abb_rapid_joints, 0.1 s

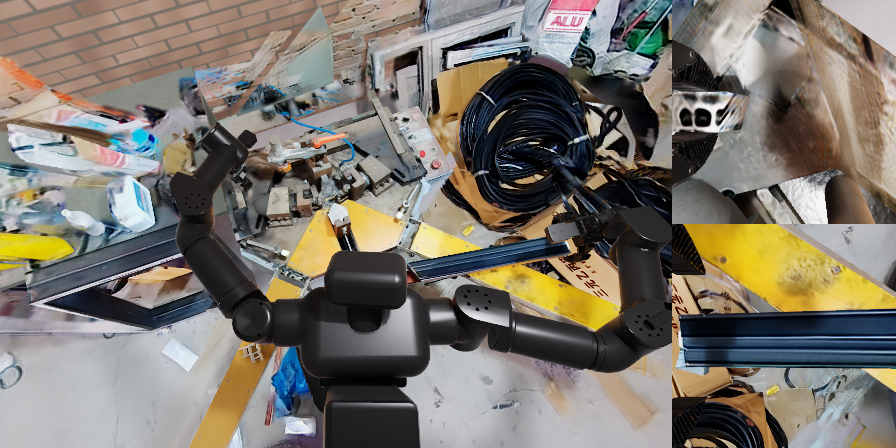R joints -65 -107 79 -84 5 -30 68, 255 -667 173, 2 -8 -100, 99 16 0, 101. L joints 88 138 71 -60 56 64 -39, 524 416 65, 0 0 -100, -55 -83 -1, 34. Camera -26 49 1241, 31 1 -95, -1 -100 -1
T_ROB_R: MoveAbsJ [-64.8,-107.0,78.8,-83.9,4.6,-29.7,67.7], vmax, fine, tool0;
T_ROB_R: g_MoveTo 100.9;
T_ROB_L: MoveAbsJ [88.5,138.1,71.1,-59.9,56.1,64.4,-39.0], vmax, fine, tool0;
T_ROB_L: g_MoveTo 33.6;

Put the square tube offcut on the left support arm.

T_ROB_R: g_MoveTo 100.4;
T_ROB_L: MoveAbsJ [88.4,138.1,71.2,-60.1,56.2,64.6,-38.8], vmax, fine, tool0;
T_ROB_L: g_MoveTo 0.0;
